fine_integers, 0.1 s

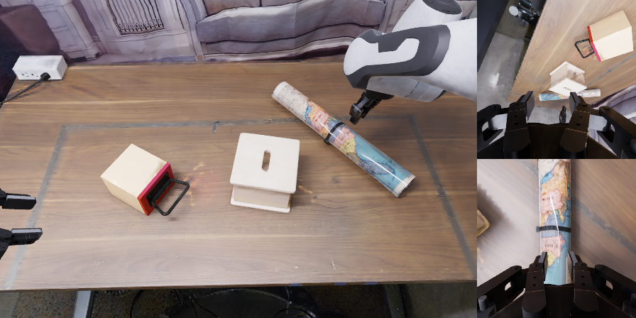R 661 -316 139, 13 11 -99, 63 -78 0, 27. L 300 295 353, 30 -64 -71, 91 42 0, 45. Camera 88 8 792, 57 -2 -82, -3 -100 0
66102,-31552,13948,-28970,-10291,-2417,2713,30043,29534,35336,13050,20445,-5386,4506

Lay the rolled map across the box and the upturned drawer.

66017,-31449,13200,-28986,-10257,-2425,6734,30062,29528,35359,13045,20446,-5374,4498
